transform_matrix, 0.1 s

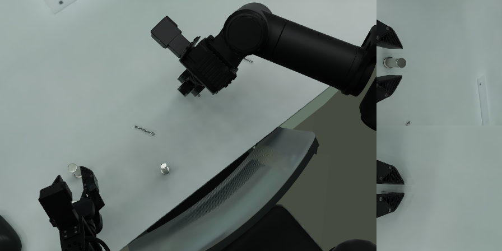R 501 -180 35, 24 3 -97, 17 -99 1, 16. L 471 156 87, 74 -20 -64, -25 -97 0, 46. Camera 223 40 1002, 20 -15 -97, -61 -79 0
right matrix: 0.957 0.166 0.237 0.501 0.163 -0.986 0.031 -0.180 0.239 0.009 -0.971 0.035; gripper: 0.016
left matrix: 0.622 -0.252 0.741 0.471 -0.159 -0.968 -0.195 0.156 0.767 0.004 -0.642 0.087; gripper: 0.046

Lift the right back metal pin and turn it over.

right matrix: 0.956 0.168 0.240 0.502 0.165 -0.986 0.033 -0.179 0.242 0.008 -0.970 0.044
left matrix: 0.620 -0.251 0.743 0.471 -0.156 -0.968 -0.196 0.155 0.769 0.005 -0.640 0.086
